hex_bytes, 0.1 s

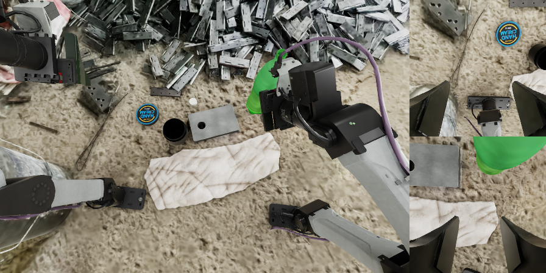R 172 522 217, -19 79 58, 96 1 29, 56. L -349 417 274, 3 89 45, 100 1 -8, 87. Camera 718, -3 96 28, 100 3 0

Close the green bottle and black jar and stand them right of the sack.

8197B185F8198337E75B1800800800800800800000
